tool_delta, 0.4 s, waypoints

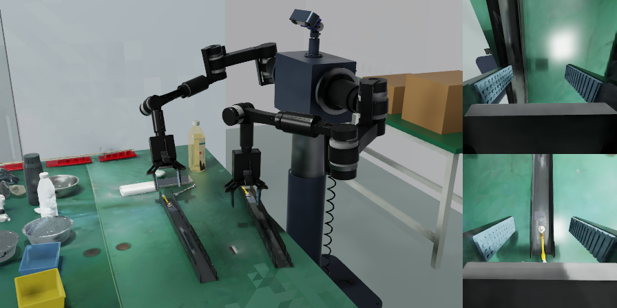R -242 783 1760, 17 86 -47, -94 0 -33, 83. L 50 777 1597, -1 100 1, -98 0 -21, 83. Camera 859, 0 34 94, 100 0 0

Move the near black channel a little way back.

R500500500499500499501 L482439496501501504501
